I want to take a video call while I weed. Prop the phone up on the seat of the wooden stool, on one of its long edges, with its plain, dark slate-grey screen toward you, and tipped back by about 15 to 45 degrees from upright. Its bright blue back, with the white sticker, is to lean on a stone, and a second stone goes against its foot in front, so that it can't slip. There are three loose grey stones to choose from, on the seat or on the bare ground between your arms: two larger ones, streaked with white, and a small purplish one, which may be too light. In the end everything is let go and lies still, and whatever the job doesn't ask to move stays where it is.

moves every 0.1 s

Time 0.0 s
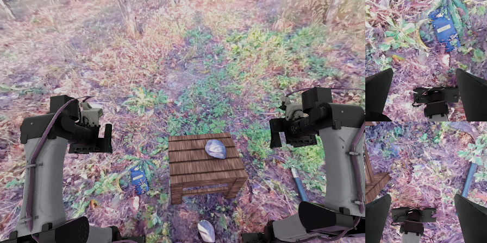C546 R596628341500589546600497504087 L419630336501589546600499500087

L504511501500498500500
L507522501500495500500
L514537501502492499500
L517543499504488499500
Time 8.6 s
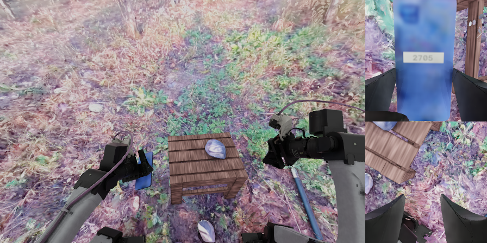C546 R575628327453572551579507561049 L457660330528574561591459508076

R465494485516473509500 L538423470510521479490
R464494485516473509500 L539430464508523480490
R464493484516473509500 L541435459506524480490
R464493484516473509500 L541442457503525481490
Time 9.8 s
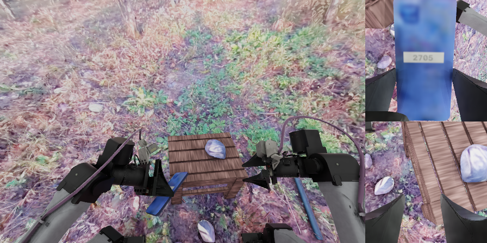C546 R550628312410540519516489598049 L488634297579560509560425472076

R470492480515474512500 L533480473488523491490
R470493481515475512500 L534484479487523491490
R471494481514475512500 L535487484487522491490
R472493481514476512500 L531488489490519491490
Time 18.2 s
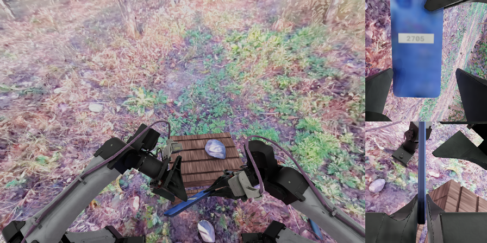C546 R518631295407518467462457582009 L498626291581550471544414476088

R501497499 L479484506516488510500
R505492503497502500491 L480484501519484512500
R509486506494505499491 L481485499520481513500
R513478514491509498491 L481489493520481514500
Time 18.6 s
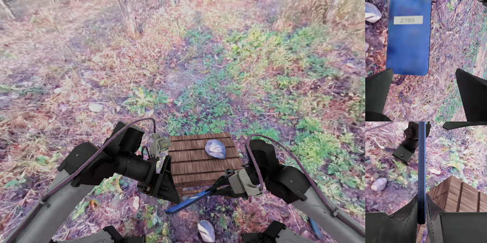C546 R519631296407519469464460584009 L493618289582556487550420465088

R515473519488512498491 L481491490520481514500
R516476524484513497491 L481500486519483514500
R515482527481514496491 L482506485519484514500
R515487529480514496491 L482519485518487515500
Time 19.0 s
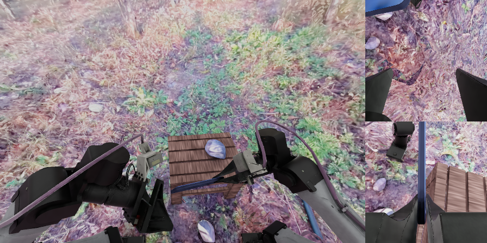C546 R525624305404521484479476595009 L488614273577564502556434450088

R515489529480514496491 L484526489518487516500
R517491530481514497491 L490538493519487517500
R518492531481514497491 L497548496520486518500
R520495531481515497491 L507554497523484516500
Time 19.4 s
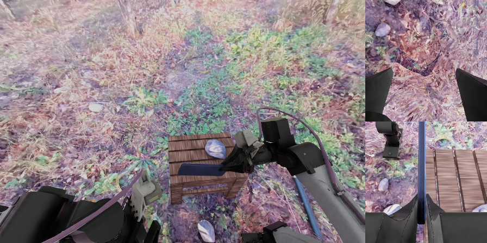C546 R531622315403526496495498600009 L484623260568573506559450437088

R520497531482515498491 L517557497526483514500
R522501531482515498491 L529558495527481510500
R523504530481515498491 L535557494527479506500
R523509530480514498491 L539556495525478502500
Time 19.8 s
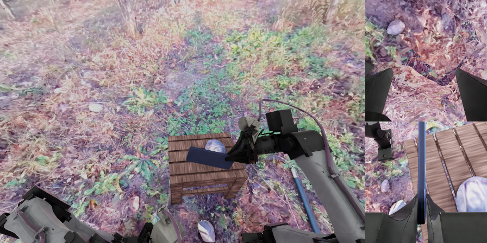C546 R538623326405531507513517598009 L491643251553581525570474434088

R523513530480513497491 L540554496523478499500
R519517525483511498491 L539556501521478498500
R516520521487509499491 L538558504520478498500
R509519512490505500491 L535561512519478499500
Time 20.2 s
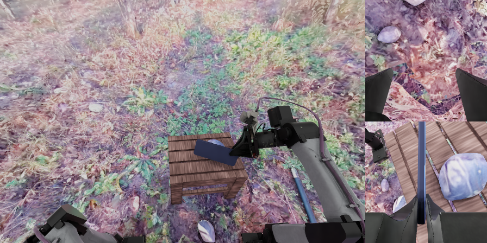C546 R545629334408537514526530592009 L504662246543579545583486446088

R505519506492503501491 L533562517518478499500
R501516503493501502491 L529562528517478500500
R501511502494501502491 L528560539516477501500
R500506501495501502491 L525555551514477503500
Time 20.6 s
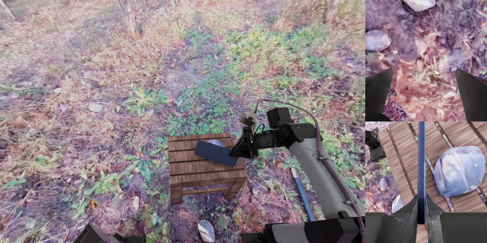C546 R545632335409538514528532591009 L513682251528576558593493464088

R500505501495501503491 L523550558512477504500
R500505500495500503491 L520537565509479504500
R500505500495500503491 L519527567506481504500
R499503500496500503491 L517513559504485504500
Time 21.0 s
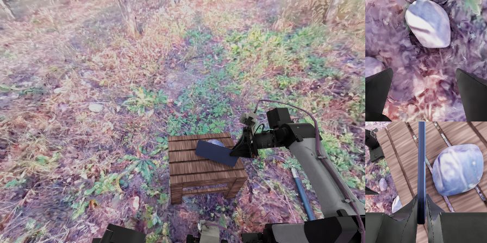C546 R546633335409538514528534590009 L519695270509577563599497490088

R498502499497500502491 L513506550503490505500
R498500499 L506504531504496505500
R499499499 L501504518505500504500
R499499500 L499504510506501504500
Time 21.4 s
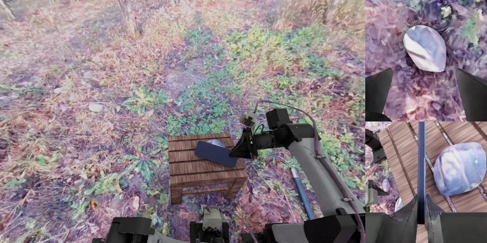C546 R545633335408538514528537589009 L522695278503579561600498497088

L499504508506501504500
L498504509507501504500
L498504510507501504500
L498503510507501503500
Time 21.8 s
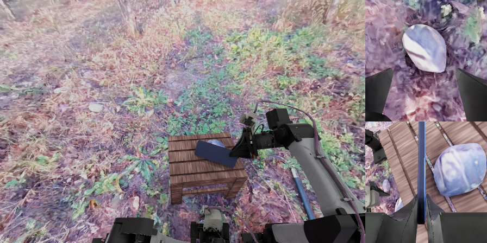C546 R545633335408537514528536589009 L522697278502579562600500496088

L499499509506501501500
L500498507505500500500
L500498505503500500500
L499499503
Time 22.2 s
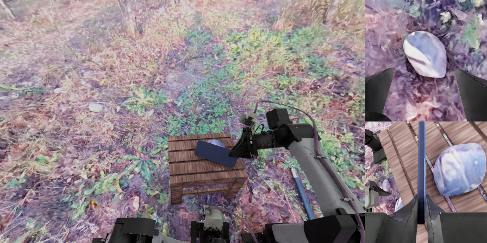C546 R545633335408537514528536589009 L522696280502576565600500496088

L499500501
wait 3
R501501502 L499504501
R501502503500499499491 L500508503500499501500
R503503506499499498491 L499513506
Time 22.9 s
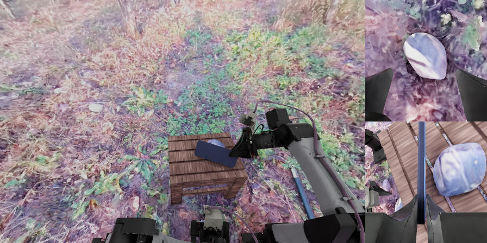C546 R545634335408538513528538588009 L522697280502575566600501496088

R504504509500498497491 L499517508501498502500
R505501512502498497491 L499518507
R506498513505498496491 L497518507
R505498510506499497491 L496517506
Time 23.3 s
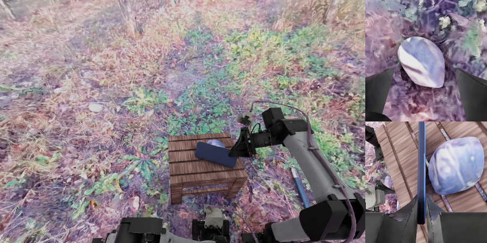C546 R546637337409540509527541587009 L523701282501575566600500498088

R504499508506499497491 L494516506
R502500505505499498491 L493515505
R501502504505499498491 L493513504
R501503503505499497491 L493510503
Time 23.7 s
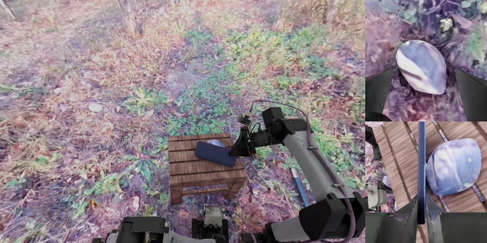C546 R546637338409540510526540588009 L523704284501575566600501498088

R502504501504500497491 L494508502
R502504501503500497491 L494507502
R503504501503500497491 L494507502
R503505501502500497491 L494506502
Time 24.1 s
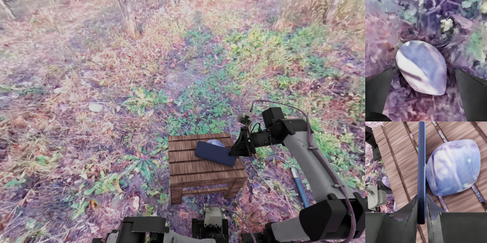C546 R546636338409539510526539588009 L523704284501575566600501498088

R503504501502500497491 L494506501
R503504501502500497491 L495505501
R503504501502500497491 L498503500
R503504501502500497491
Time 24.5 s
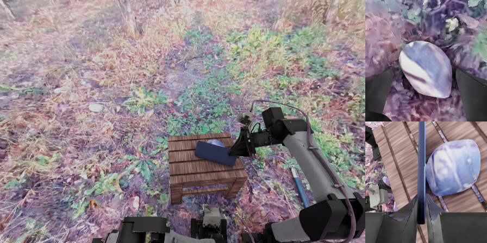C546 R546636338409539510526539588009 L521705284500575566600503498088

R502504501502500497491
R502504501502500498491
R503504501
R502504501
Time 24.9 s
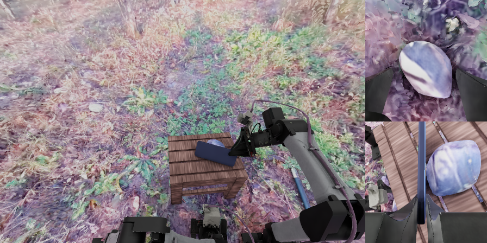C546 R546636338408539510526538589009 L521705284500575566600503498088

R502504501
R502504501
R502504502 L500500500500500500460
R501504501 L500500500500500500460
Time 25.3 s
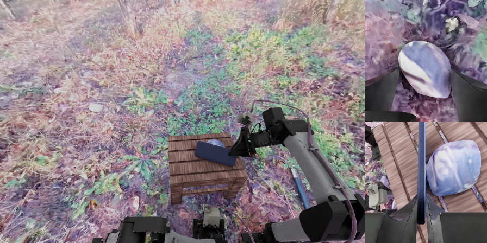C546 R546636338408539510526537589009 L522705284500575566600502498068

R501504501 L500500500500500500460
R501504501 L500500500500500500460
R501503501 L500500500499500500460
R501503501 L499500500500500500460
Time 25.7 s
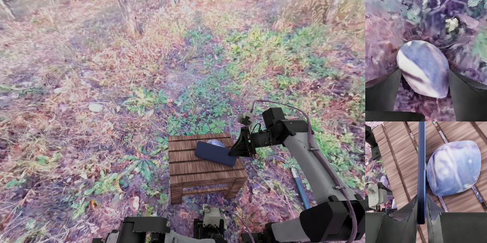C546 R546636338408539510526537589009 L522705284500575566600502498065

R501503501 L499492500
R501503501 L499484500
R501503501 L501467502499504499490
R501503501 L504451502499508497490
R501503501 L507431505498514494490
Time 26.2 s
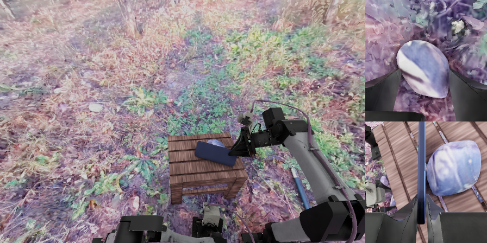C546 R546636338408539510526537589009 L519700285499575566600507493065

R501503501 L506419508498519492490
R501503501 L502416510499523493490
R501503501 L496421511500525495490
R501503501 L494429510500527496490
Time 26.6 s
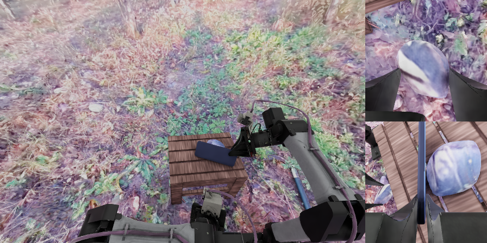C546 R546636338408539510526537589009 L520676289519575564597498474065

R501503501 L494434508500528495490
R501503501 L494437506501529494490
R501503501 L495439504502529494490
R501503501 L495441507503529494490
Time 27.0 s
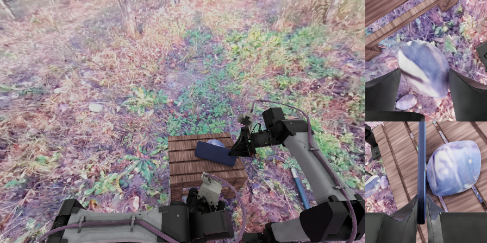C546 R546636338408539510526537589009 L519659292538572558587493451065

R501503501 L496442510503529493490
R501503501 L501443518503530493490
R501503501 L505442524503531494490
R501503501 L516450531502531497490
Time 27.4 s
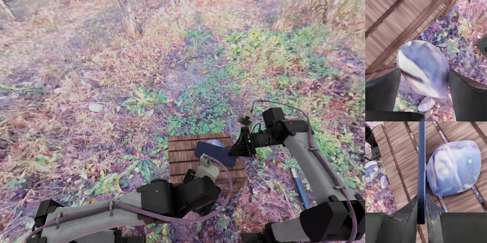C546 R546636338408539510526537589009 L517647303550571549575493434065

R501503501 L523459534501531501490
R501503501 L530482534499529507490
R501503501 L534500532496528510490
R501503501 L532504524496524507490
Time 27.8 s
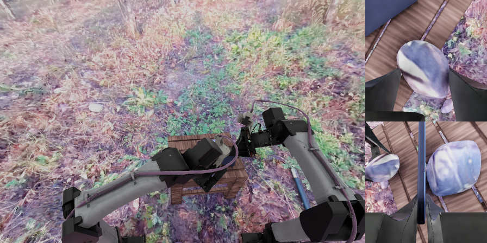C546 R546636338408539510526537589009 L522646317548579537562499422065

R501503501 L529500518496520503490
R501503501 L520491506498515498490
R501503501 L514490500498510496490
R501503501 L509489495498507496490
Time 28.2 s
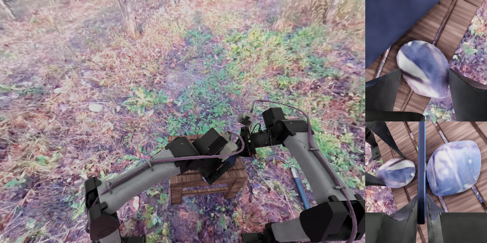C546 R546636338408539510526537589009 L527649323548583529551500414065

R501503501 L508489494498505495490
R501503501 L508489494498504495490
R501503501 L507489494498504495490
R502503501 L507489494498503495490
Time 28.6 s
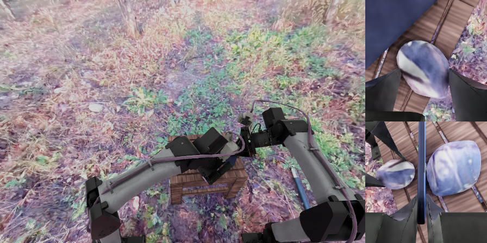C546 R546636338408539510526537589009 L528649322549583526549498413065

R502503502 L506490496499502496490
R501503501 L503491499500501497490
R501503501 L501494500
R501503501 L500497501
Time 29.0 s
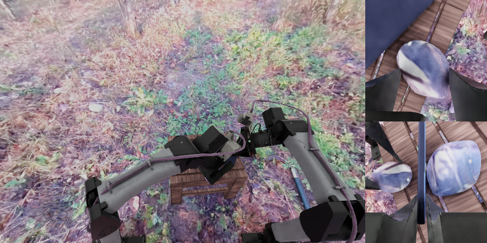C546 R546636338408539510526537589009 L529647321552582524548496412065

R501503501 L499498501
R501503501 L499498501
R501503501 L499499501
R501503501
R501503501
R501503501
R501503501
R501503501
R501503501
R501503501
R501503501 L499501501
R501502501 L499504502
R501502501 L500508503
R500501501 L500512504
R500501501 L498516504
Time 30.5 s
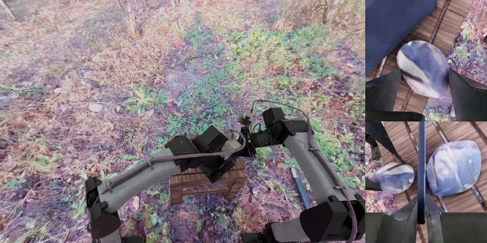C546 R546636338408539510526537589009 L530647323554580526548496412065

R501502501 L496517503
R501502502 L497514504
R501502502 L498512504
R501501501 L499511504
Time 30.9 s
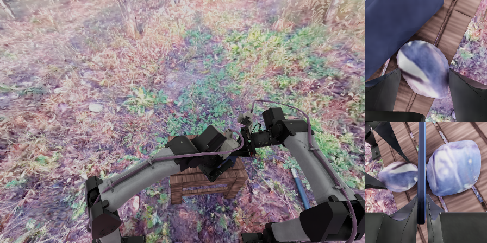C546 R546636338408539510526537589009 L529648324553580527548497413065

R501502502 L500511504
R501502502 L501511503
R501501502 L503511503
R501501501 L503511501
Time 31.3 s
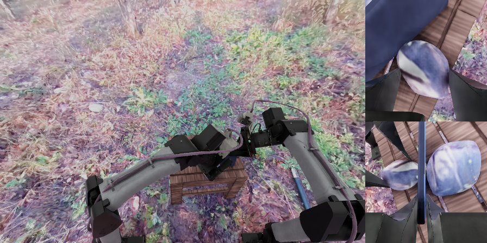C546 R546636338408539510526537589009 L529649325553581527549497413065

R501501501 L503510501
R501501501 L503509501
R501501501 L503509501
L503509501
R501501501 L502509500
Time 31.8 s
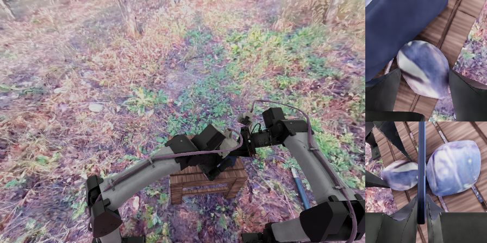C546 R546636338409539510526537589009 L529649326553581526548497412065

L502509500
L502509500
L502508500
L502508500
L501508500
L501508500
L501508500
L501508500
L501508500
L501508500
L501508500
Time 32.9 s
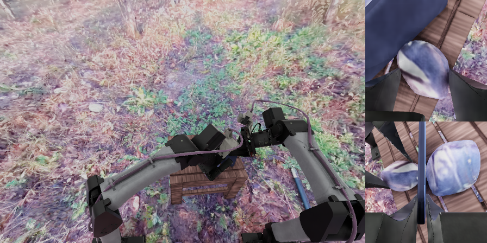C546 R546636338409539511526537589009 L529649326553581526548497412065

R501501501500500499539 L501508500
R501501501500500499539 L501508500
R499498499500499501529 L500508500
R493488495500498507500 L500508500
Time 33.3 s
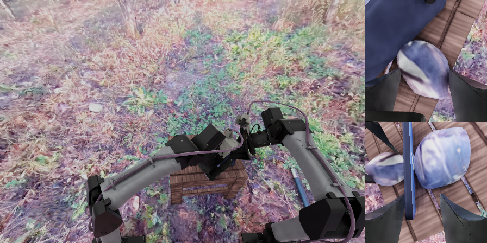C546 R548641340413547512531533589047 L530649326553580526548497412065

R492485493499498508500 L500508500
R492485493499498508500 L500507500
R492486494499499508500 L500507500
R494487496500499506500 L500505501
